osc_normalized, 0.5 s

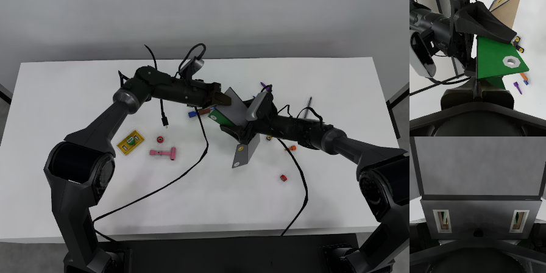R 382 -26 214, 40 83 -38, -87 48 14, 79. L 402 -7 269, 5 -86 -51, 16 51 -85, 3. Camera 20 38 954, 38 2 -93, -1 -100 -2

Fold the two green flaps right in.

[0.000, 0.002, 0.003, -0.006, -0.006, 0.000, 0.23, -0.006, -0.007, 0.002, 0.003, 0.008, 0.002, 1.00]
